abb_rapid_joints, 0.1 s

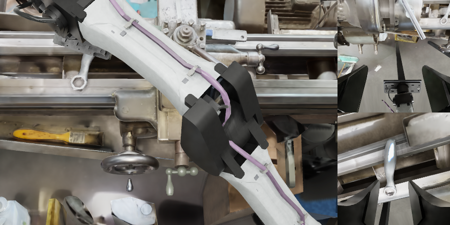R joints 47 145 139 -69 25 62, 396 80 75, 47 -12 -87, -31 -95 -4, 47. L joints 12 86 111 -87 6 10, 280 326 318, 49 -2 -87, -1 -100 1, 87. Camera 1 7 817, 33 -8 -94, -3 -100 8
T_ROB_R: MoveAbsJ [47.3,145.1,139.4,-69.1,24.9,62.1], vmax, fine, tool0;
T_ROB_R: g_MoveTo 47.2;
T_ROB_L: MoveAbsJ [11.7,85.9,111.3,-86.5,6.4,10.3], vmax, fine, tool0;
T_ROB_L: g_MoveTo 87.0;

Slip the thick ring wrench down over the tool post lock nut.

T_ROB_R: MoveAbsJ [48.4,148.1,138.6,-67.6,28.9,68.0], vmax, fine, tool0;
T_ROB_R: g_MoveTo 46.9;
